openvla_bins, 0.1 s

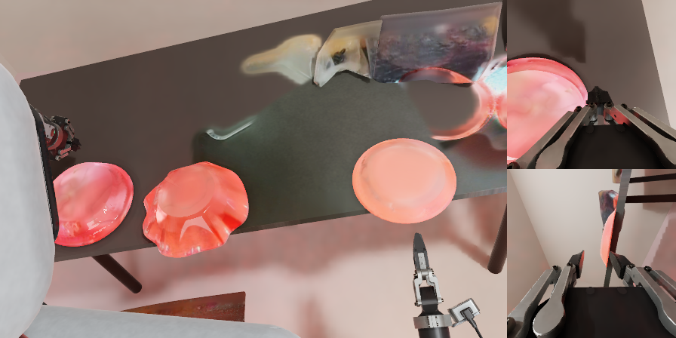R 288 128 872, -8 -94 32, 27 29 92, 50. L -398 -51 1127, 10 12 99, 22 -97 9, 0. Camera 844, -24 -57 -79

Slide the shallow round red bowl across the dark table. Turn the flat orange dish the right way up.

129 129 130 130 128 128 129 127 128 128 128 128 128 0
